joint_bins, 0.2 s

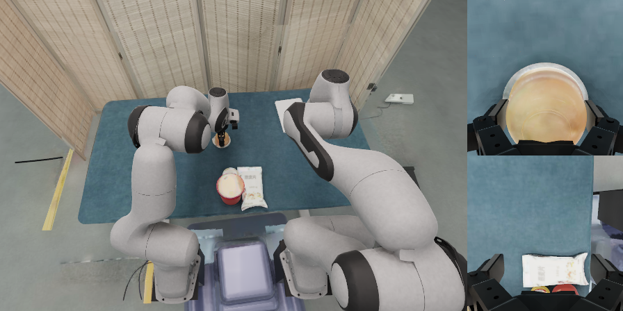R joints 0 -41 0 -153 1 112 45, 332 -243 324, 1 1 -100, -100 0 -1, 85. L joints -15 34 -2 -115 2 149 25, 575 72 22, -1 0 -100, -100 -3 1, 71. Camera -181 20 1123, 51 0 -86, -3 -100 -1

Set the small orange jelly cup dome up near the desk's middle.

128 128 128 128 128 128 128 255 128 128 128 128 128 128 128 120
